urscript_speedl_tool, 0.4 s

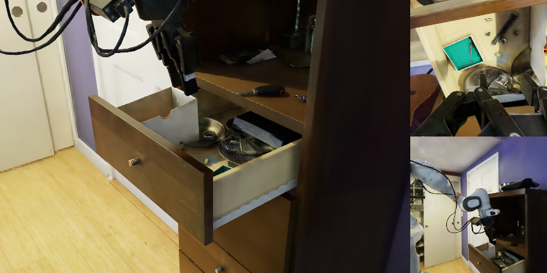R -33 240 647, 23 97 6, -47 6 88, 43. Camera 513, 0 46 89, 100 0 0

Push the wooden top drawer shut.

speedl(in_tool([0.120, -0.008, -0.018, -0.05, 0.19, -0.16]), a=5)
rq_move(127)
